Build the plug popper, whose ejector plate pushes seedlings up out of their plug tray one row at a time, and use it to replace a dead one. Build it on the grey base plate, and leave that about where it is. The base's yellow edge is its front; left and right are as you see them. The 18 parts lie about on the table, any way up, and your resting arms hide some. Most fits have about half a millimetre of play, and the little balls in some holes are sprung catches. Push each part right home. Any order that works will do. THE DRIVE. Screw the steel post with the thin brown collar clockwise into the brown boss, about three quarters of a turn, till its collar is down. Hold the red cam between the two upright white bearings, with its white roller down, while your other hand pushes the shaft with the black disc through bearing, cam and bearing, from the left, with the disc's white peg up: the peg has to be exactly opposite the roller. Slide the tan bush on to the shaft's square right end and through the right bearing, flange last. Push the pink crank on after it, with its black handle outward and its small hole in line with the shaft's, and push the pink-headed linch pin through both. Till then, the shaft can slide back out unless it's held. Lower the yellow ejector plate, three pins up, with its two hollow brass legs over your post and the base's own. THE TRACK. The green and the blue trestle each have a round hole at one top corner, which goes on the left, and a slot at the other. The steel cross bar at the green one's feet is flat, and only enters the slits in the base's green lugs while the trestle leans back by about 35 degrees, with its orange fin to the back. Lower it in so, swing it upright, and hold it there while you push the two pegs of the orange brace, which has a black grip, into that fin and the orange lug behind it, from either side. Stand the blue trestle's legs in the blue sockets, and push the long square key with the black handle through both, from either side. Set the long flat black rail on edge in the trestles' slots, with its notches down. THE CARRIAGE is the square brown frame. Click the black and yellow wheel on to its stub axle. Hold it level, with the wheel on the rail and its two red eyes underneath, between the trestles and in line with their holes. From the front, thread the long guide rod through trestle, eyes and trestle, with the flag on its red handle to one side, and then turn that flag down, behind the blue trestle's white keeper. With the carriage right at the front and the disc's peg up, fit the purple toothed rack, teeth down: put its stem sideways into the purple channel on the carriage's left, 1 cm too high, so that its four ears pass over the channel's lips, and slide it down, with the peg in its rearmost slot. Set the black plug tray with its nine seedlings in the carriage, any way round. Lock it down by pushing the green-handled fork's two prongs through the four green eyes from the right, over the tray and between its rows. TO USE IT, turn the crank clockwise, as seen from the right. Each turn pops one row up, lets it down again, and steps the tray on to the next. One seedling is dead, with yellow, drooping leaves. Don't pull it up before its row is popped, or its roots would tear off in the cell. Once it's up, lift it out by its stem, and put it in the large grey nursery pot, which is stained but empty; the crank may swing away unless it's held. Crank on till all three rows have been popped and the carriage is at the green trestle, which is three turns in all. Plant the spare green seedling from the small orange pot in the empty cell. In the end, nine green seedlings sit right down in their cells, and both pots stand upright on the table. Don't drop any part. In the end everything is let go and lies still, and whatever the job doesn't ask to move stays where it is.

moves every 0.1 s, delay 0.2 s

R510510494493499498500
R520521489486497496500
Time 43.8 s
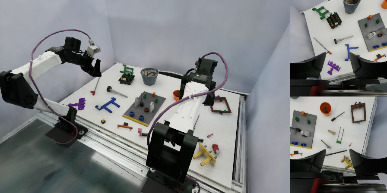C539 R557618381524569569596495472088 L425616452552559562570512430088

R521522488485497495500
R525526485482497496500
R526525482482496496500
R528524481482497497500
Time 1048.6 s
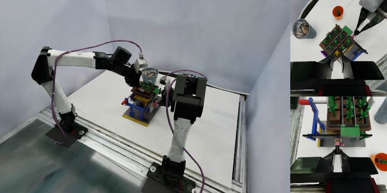C539 R519648413423549541547501588015 L491623426572562532528516405014

L500499501500499500495
L500499500500500500495
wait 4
L498502496492501503495
L495506491484503506495
L495503494480502506495
L495501498479501506495
L495497499482500505495
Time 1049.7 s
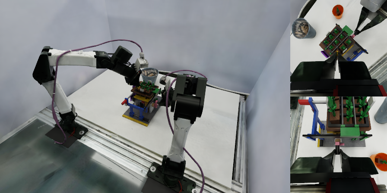C539 R519648413423549541547501588015 L492623427571564530528513405005

L495494499486499504495
L494490496489499503495
L493487494492500503495
L491483493493500503495
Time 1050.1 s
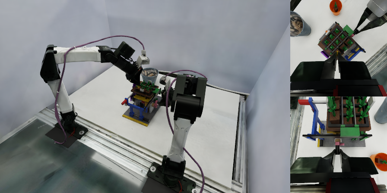C539 R519648413423549541547500588015 L492623428568570521528502404005

L489482492493500504495
L485472492494499503495
L483463493495498502495
L487449504497495497495
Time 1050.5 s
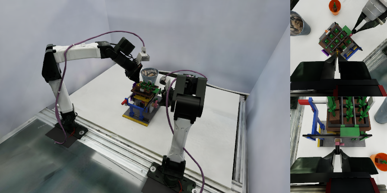C539 R519648413423549541547500588015 L491618427566572519527500404005

L491440514499493492495
L500452525500491491495
L507468531500491492495
L514483533499492493495
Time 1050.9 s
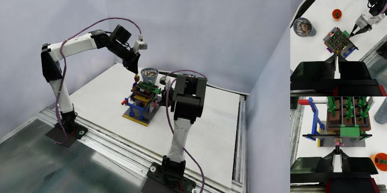C539 R519648413423549541547500588015 L490602430570567523531500405005

L513491528498493495495
L516491531499493494495
L518488534501493491495
L523487540502492490495
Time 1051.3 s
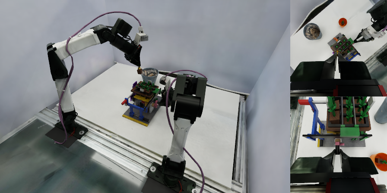C539 R519648413423549541547500588015 L493598440571564528538499407005

L518489534502493491495
L519492535502493491495
L518493536502493491495
L520493542503492490495
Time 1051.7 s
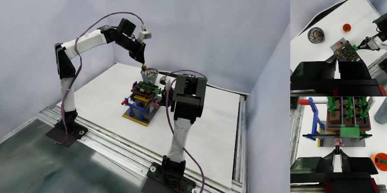C539 R519648413423549541547500588015 L499599450572561533543499410005

L516492535503493491495
L515495536503493492495
L515496537503493491495
L518496544504492490495
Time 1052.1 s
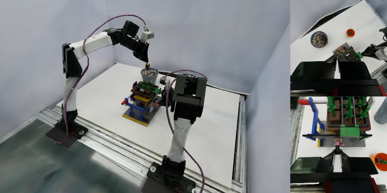C539 R519648413423549541547500588015 L504602460572558538547498412005

L512496536503493492495
L511498537503493492495
L511498537503493491495
L514497543504492490495
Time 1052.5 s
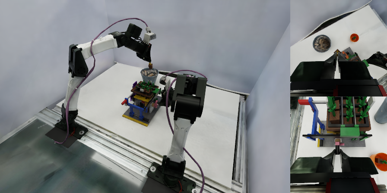C539 R519648413423549541547500588015 L509606470572555542552498414005

L511496536503493491495
L509500537503493491495
L508501537503493491495
L509502542505493490495
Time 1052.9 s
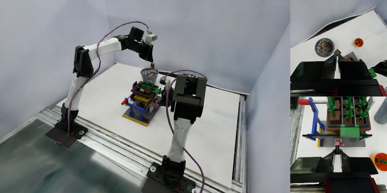C539 R519648413423549541547500588015 L513611479572551547556497417005

L506500535504494492495
L505503536504494492495
L504501537504493491495
L506501542505493489495
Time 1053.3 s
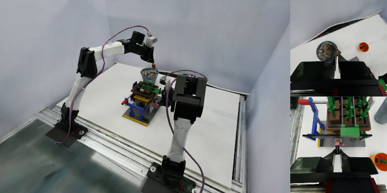C539 R519648413423549541547500588015 L515617489571548551560496420005

L503498535504494490495
L500502530503494493495
L498501523502495494495
L498500519502496495495
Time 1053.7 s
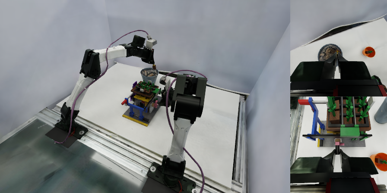C539 R519648413423549541547500588015 L516624498571545555563495423005

L497504518501496496495
L495507517500496497495
L495508515499496498495
L495507513499497498495
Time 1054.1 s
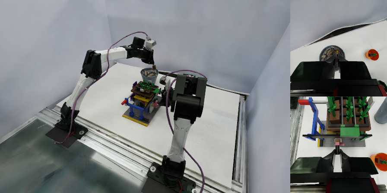C539 R519648413423549541547500588015 L516626502570542557565495424005

L496506512499497498495
L496504512499497498495
L496501511500497497495
L497500510500497498495
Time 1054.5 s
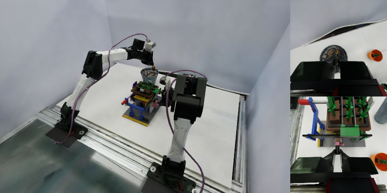C539 R519648413423549541547500588015 L515630504569544558566495425005

L497497510501498498495
L497497509501498498495
L497496508501498498495
L497493508501498497495
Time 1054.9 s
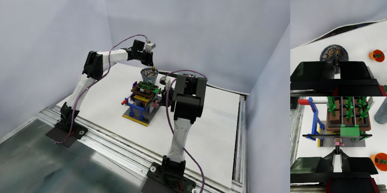C539 R519648413423549541547500588015 L515632505569544558566495425005

L497492508501498497495
L497493507501498497495
L497493507501498497495
L497493507501498497495
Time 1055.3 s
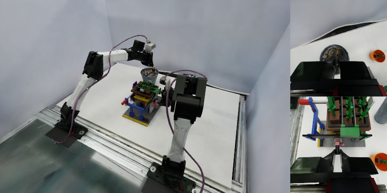C539 R519648413423549541547500588015 L515632505569544558566495425005

L497494507
L496495506
L496495506
L496495506
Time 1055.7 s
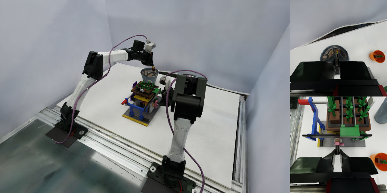C539 R519648413423549541547500588015 L515632506569543558566495425005

L496496506
L496496506
L496496506
L496496506
L496496506
L496496505
L497497503
L499497501
